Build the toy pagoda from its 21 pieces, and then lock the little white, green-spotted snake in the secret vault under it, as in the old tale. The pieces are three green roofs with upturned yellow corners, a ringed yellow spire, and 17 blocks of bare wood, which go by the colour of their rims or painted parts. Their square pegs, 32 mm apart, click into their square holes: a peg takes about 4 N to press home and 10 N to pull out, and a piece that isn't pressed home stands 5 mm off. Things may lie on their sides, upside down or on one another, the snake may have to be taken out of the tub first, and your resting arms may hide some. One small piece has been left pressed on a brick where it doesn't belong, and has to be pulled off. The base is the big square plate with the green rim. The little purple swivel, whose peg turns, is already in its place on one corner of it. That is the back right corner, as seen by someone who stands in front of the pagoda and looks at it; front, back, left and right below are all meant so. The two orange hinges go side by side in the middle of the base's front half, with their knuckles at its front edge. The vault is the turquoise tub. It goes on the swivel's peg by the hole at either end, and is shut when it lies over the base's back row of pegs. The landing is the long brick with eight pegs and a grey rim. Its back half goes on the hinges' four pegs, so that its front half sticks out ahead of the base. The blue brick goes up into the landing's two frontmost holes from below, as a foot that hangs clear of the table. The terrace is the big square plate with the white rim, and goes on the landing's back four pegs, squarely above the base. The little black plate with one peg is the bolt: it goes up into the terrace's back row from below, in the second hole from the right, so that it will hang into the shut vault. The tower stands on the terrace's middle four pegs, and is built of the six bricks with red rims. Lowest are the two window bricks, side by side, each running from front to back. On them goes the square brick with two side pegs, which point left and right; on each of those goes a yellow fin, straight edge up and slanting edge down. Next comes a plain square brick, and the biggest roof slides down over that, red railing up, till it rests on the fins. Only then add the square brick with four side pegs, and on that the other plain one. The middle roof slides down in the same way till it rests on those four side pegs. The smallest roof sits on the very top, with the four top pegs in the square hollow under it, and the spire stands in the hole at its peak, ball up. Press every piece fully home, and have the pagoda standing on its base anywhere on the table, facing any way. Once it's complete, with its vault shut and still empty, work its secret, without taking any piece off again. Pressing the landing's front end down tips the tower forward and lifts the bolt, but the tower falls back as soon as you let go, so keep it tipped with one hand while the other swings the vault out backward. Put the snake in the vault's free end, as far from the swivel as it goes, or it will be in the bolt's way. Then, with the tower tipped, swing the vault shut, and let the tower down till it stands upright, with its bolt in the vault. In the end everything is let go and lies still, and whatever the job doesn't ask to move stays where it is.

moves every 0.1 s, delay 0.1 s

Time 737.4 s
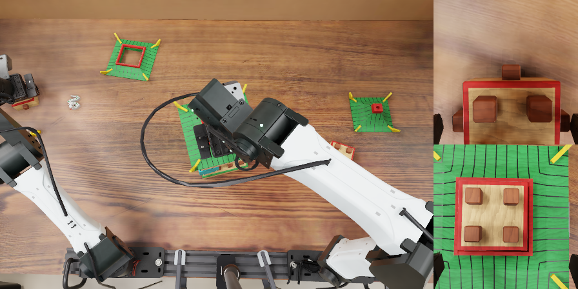C569 R507658318489588546596498526093 L357703370489593534593497537094

R541483524503511503500 L502513505
R543486520502510502500 L502514505
R543490515501509501500 L502514505
R545493512500508500500 L502514504
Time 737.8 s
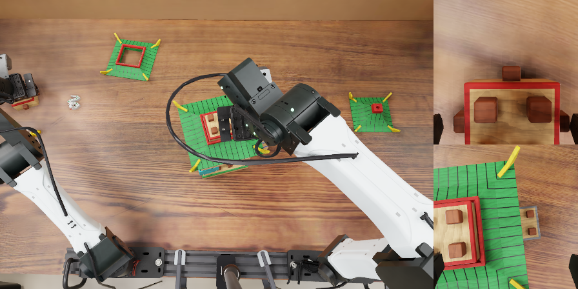C569 R520655324494588547599500513093 L357703370489593534593497537094

R545495510500508500500 L502514504
R545496508500508500500 L502514504
R545496506500508500500 L502514504
R544502504500508501492 L502514504
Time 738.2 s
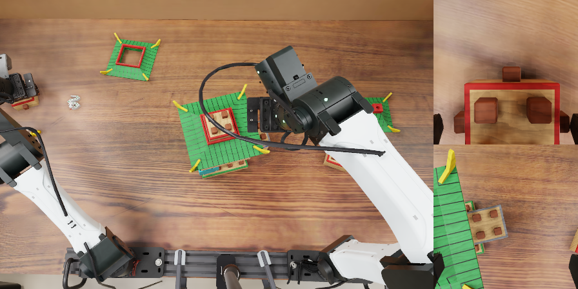C569 R535656326500589545600499502093 L357703370489593534593497537094

R543507502500508501492 L502512504
R541510501501507501495 L501508504
R537513501501506501500 L500507504
R535517499501506501500 L500507503
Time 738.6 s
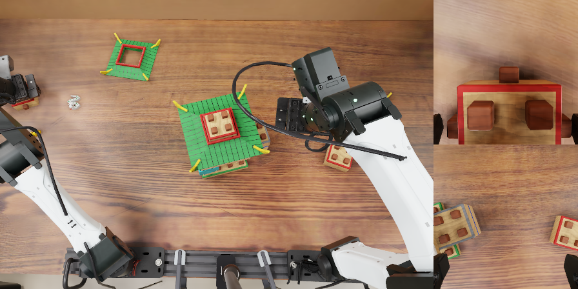C569 R549661324505591542600499491085 L357705370490594534593497537094

R534520498501506500500 L501508503
R533521495501506500500 L501508503
R533521493501507501500 L501508503
R533521492502507501500 L501508503
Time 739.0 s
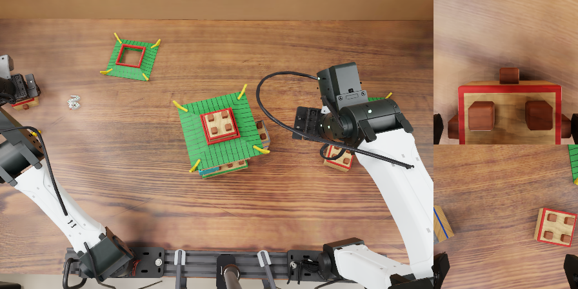C569 R561670322508592539598499482085 L357705371490594534593497537094

R531521491502506501500 L501508503
R530522489501506501500 L501508503
R529522488501506501500 L501508503
R526522489501506500500 L501507502
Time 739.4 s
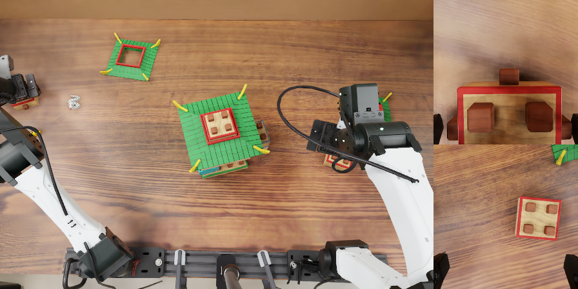C569 R571680316511593536596499472085 L357705371490594534593497537094

R521519490502504500500 L500504501
R518516493502504500500
R515512495502503500500
R511506498503502500500
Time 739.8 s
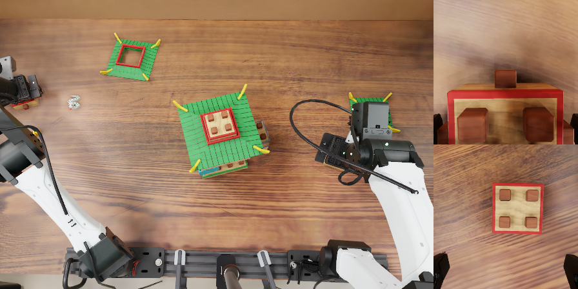C569 R577688311513593534594499466085 L358707371490594533593497537094

R508504503503501500500
R506504507504500500500
R506505507503500500500
R506507505
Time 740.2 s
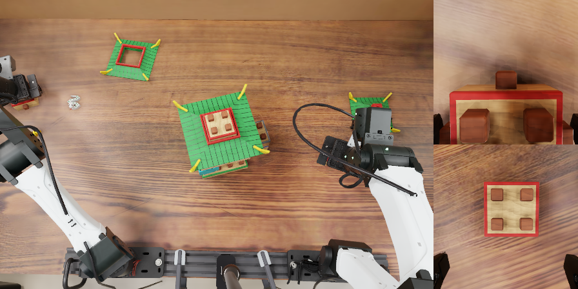C569 R579691311514593535594500465085 L357706371490594533593497537094

R506507505
R506507506
R506507506
R505505505
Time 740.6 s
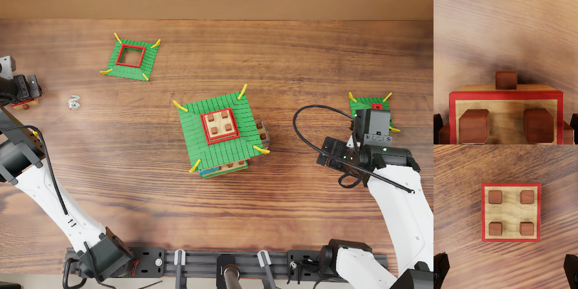C569 R579694312513593535594500465085 L357707371490594533593497537094

R504502503
R504500504
R505499504
R504499504
R504499504
R504499504
R504499504
R504499504
